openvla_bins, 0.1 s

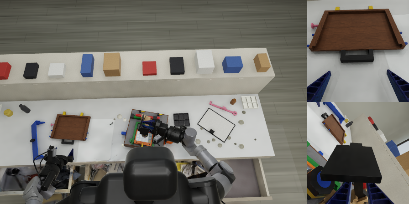R -62 131 1255, -96 -24 18, 10 -83 -54, 26. L -548 291 1295, 6 -53 84, 100 6 -3, 100. Camera 1341, 1 -42 -91

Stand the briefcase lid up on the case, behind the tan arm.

128 128 128 128 128 128 63 128 127 129 128 128 128 250
